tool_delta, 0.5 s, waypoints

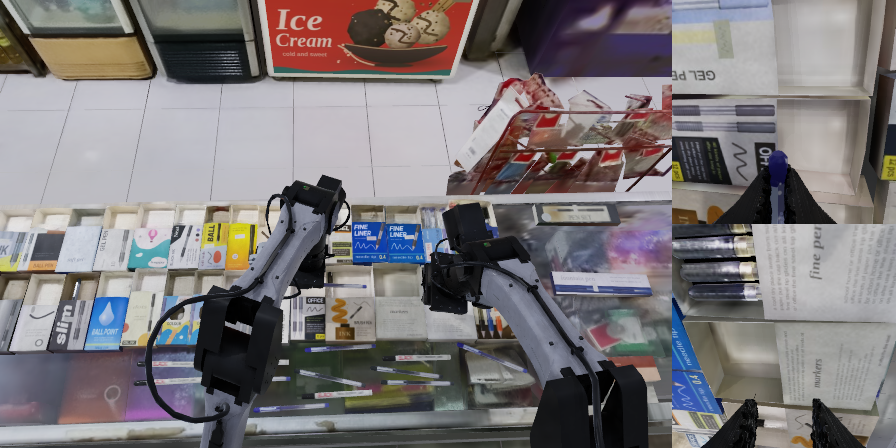R 183 832 310, -23 96 15, -8 14 -99, 29. L -50 861 338, -10 98 -14, 4 15 99, 8. Camera 934, 1 88 48, 100 -1 0

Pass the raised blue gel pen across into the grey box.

R576541477500500506501 L536514472487520530492
